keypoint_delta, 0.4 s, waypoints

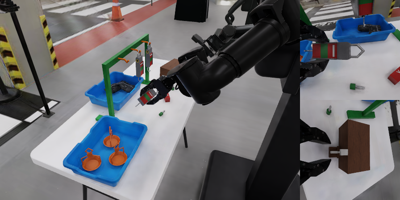R 269 624 1292, -46 82 34, 59 0 80, 43. L -23 583 868, -62 73 30, 62 68 -40, 44. Camera 721, 0 57 83, 100 0 0

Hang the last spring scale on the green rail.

R500500500503500504497500496 L505489498467464537480476480
